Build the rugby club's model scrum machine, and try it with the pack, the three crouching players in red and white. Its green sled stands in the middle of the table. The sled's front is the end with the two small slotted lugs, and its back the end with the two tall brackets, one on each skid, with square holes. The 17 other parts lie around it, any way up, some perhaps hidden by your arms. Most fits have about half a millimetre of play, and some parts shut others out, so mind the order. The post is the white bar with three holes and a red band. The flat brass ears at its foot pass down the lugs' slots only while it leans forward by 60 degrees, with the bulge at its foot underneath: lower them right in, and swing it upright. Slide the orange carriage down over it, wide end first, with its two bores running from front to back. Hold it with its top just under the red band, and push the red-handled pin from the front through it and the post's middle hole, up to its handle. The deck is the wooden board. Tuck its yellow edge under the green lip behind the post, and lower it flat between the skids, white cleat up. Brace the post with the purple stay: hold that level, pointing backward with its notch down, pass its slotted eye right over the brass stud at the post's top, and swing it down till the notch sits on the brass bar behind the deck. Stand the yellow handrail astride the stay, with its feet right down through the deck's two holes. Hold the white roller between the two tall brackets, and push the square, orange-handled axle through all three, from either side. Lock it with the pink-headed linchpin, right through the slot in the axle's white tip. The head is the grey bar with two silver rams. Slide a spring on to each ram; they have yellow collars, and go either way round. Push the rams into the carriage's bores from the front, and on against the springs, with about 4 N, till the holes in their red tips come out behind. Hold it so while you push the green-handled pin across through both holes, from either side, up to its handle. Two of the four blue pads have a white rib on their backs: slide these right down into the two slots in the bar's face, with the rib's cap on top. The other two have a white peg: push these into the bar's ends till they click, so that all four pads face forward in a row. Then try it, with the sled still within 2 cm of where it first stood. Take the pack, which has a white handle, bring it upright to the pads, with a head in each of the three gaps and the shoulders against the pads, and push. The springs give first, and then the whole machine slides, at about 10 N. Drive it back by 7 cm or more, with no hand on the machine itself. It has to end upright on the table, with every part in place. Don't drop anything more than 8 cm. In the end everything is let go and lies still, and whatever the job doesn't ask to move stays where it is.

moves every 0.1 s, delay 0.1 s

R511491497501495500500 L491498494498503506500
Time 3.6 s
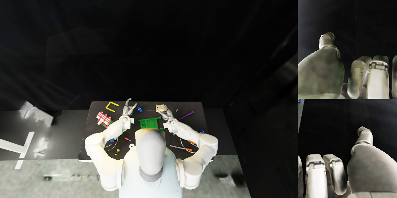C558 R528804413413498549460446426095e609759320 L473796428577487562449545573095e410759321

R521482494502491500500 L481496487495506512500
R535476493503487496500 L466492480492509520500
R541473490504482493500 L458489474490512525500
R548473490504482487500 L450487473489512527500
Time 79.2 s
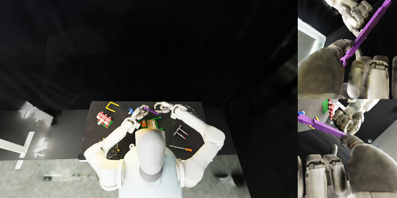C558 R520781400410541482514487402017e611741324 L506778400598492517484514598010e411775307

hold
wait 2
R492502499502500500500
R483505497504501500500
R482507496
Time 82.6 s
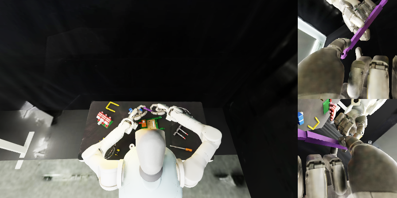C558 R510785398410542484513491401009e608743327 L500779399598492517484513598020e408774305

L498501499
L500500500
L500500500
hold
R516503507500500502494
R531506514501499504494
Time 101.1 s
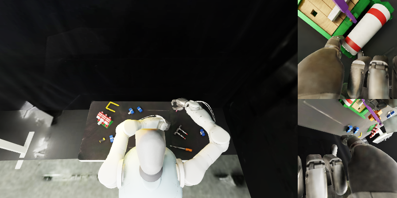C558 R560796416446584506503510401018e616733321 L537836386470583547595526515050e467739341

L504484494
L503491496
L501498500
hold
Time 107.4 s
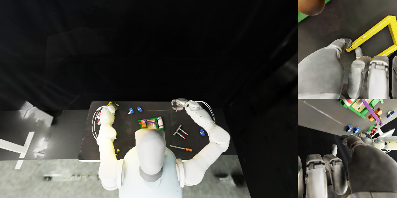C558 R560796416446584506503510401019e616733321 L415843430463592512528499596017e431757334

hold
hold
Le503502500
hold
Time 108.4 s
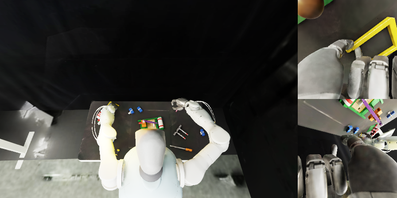C558 R560796416446584506503510401019e616733321 L414843430463592512528499596009e431757334

L501500499500500499494
L500500500500500500494
L498500500
hold
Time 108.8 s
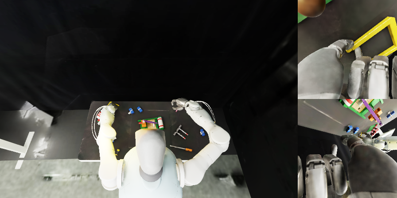C558 R560796416446584506503510401019e616733321 L415843430463592512528498596009e430757334

L502499499
L505499497
L506498496
L505497496
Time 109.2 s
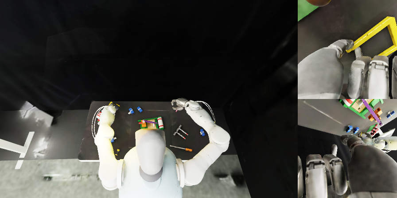C558 R560796416446584506503510401019e616733321 L417843429463592512528499596009e427754334

L508498495
L512498494
L518499491
L521499489
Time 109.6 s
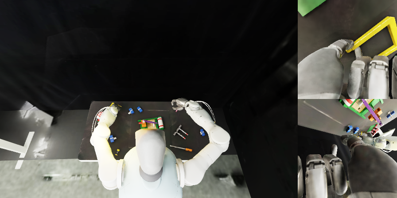C558 R560796416446584506503510401019e616733321 L422843426463592512528499596009e422750333

L526498487
L529498485
L525499487
L519499490
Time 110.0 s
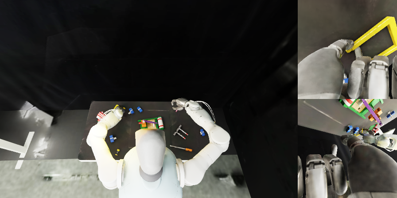C558 R560796416446584506503510401019e616733321 L434843420463592512528499596009e418746332

L510499495
L502499499
L499498501
hold
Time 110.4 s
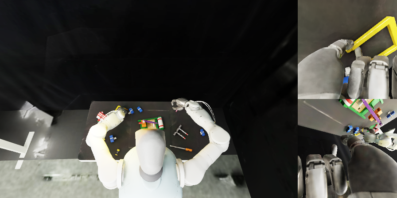C558 R560796416446584506503510401019e616733321 L438843418463592512528499596009e417745332

hold
hold
L500500500500500500515
L500500500500500500515
L500500500500500500510
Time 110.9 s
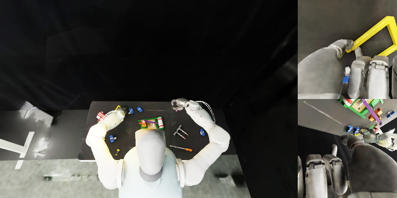C558 R560796416446584506503510401019e616733321 L437843418463592512528499596014e417745332

hold
hold
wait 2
L502492500
L503484499
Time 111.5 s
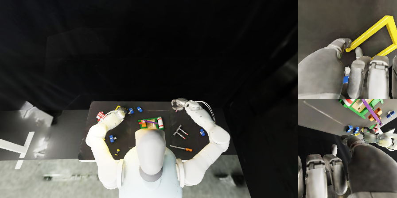C558 R560796416446584506503510401019e616733321 L438842418463592512528499596019e417744332

L503481499
L503482499
L501490500
L500497500
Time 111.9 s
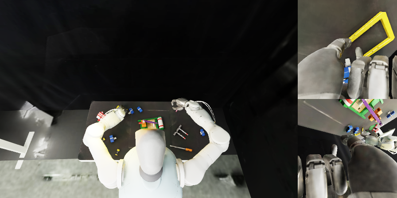C558 R560796416446584506503510401019e616733321 L439836418463592512528499596019e414740331

hold
hold
hold
L496490505502493494500
L493480510505485489500
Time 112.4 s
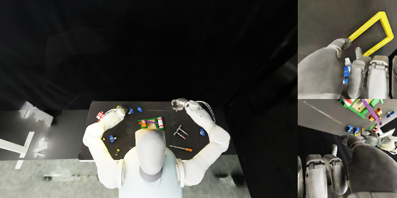C558 R560796416446584506503510401019e616733321 L439834418465593512526498597019e413740331

L489478516508476483500
L488479520509470479500
L485488520510468477500
L485495521511467475500
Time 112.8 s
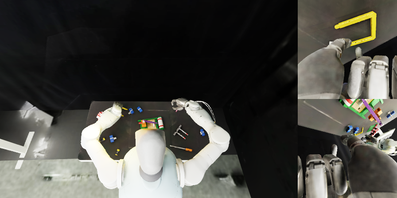C558 R560796416446584506503510401019e616733321 L436826424483598513492486599019e409741328

L484506520510466476500
L485512520510466476500
L487520518510468477500
L487525517510470478500
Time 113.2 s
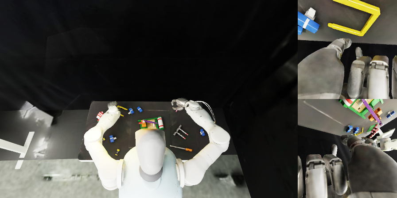C558 R560796416446584506503510401019e616733321 L429827436513595530433486573019e413752327

L491522512508476482500
L492517508506481485500
L496505504504489491500
L498495500502495496500
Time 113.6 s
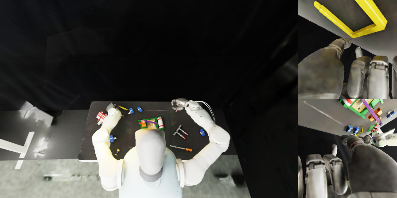C558 R560796416446584506503510401019e616733321 L424835441523586546411500545019e422761328

L497494500501497498500e495493501
L498498500e498494502
hold
hold
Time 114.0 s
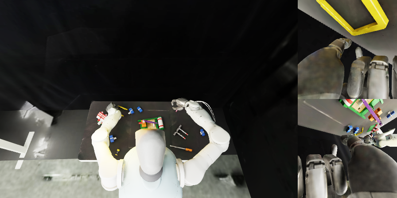C558 R560796416446584506503510401019e616733321 L423834441523585548409502541019e422760329

hold
L502508502500501501500
L504516503499501502500
L505516502
L505513502
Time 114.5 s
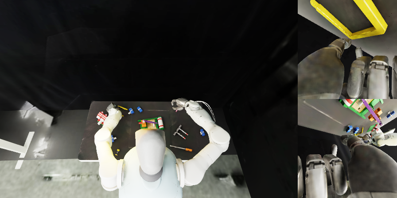C558 R560796416446584506503510401019e616733321 L424837441522585547409500542019e426762330

L503510501
L502507501
L501505501
L503505501
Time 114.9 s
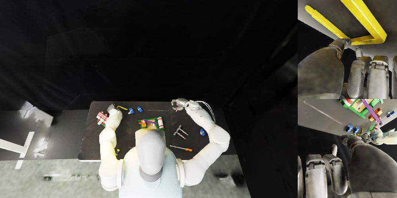C558 R560796416446584506503510401019e616733321 L424841442522585547409500542019e434764331

L502505501
L502505501
L502503500
L504501500e500500500
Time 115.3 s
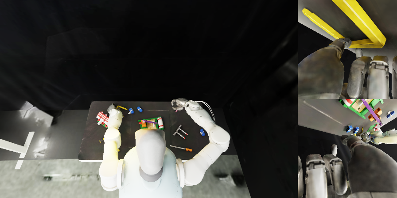C558 R560796416446584506503510401019e616733321 L424843443522585547409500542019e441766332

hold
hold
hold
hold
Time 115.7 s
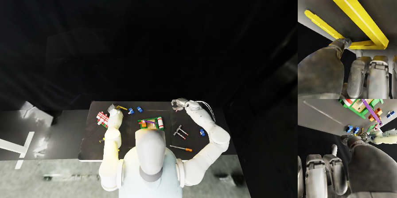C558 R560796416446584506503510401019e616733320 L425843443522585547409500542019e441766332

hold
R490491492501497503500 L500500500500500501479
R481481485501494506500 L500500500500500501479
R472472477501491508500 L500500500500500500493
R465469469501488510500 L500500500500500500493
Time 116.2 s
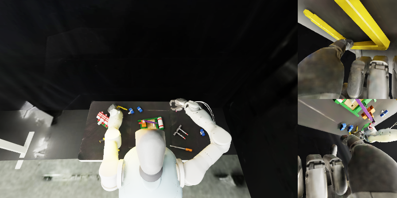C558 R554790411441580503510511401019e617732319 L425843442522586547409500542010e441766332

R462470467503488511500 L500500500500500500493
R461471466504488511500
R461473464505487510500
R460476463506487510500
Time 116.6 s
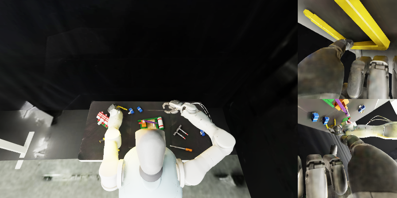C558 R537778397429570494526518405019e620731315 L425843442522586547409500542010e441766332

R462479463507488509500
R464481462508489509500
R475483468508490507500
R485486475507492505500
